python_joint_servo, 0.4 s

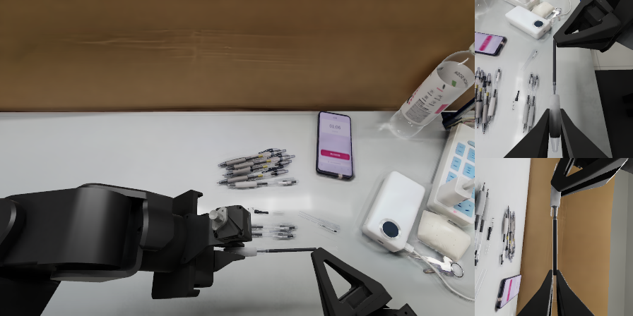R joints -24 30 65 -103 59 0 33, 429 -21 138, 88 47 -2, -1 7 100, 4. L joints 42 -29 -40 75 58 -66 -55, 443 87 139, -1 -75 -66, -100 2 0, 11. Camera 384 106 485, 48 -7 -87, -5 -100 5
right.servo_j([-0.420, 0.519, 1.136, -1.791, 1.022, 0.000, 0.583])
right.gripper.move(0.004)
left.servo_j([0.725, -0.511, -0.691, 1.309, 1.008, -1.156, -0.963])
left.gripper.move(0.011)

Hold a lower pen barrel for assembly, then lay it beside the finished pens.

right.servo_j([-0.416, 0.495, 1.146, -1.764, 1.041, -0.004, 0.591])
right.gripper.move(0.000)
left.servo_j([0.725, -0.511, -0.691, 1.309, 1.008, -1.155, -0.965])
left.gripper.move(0.005)
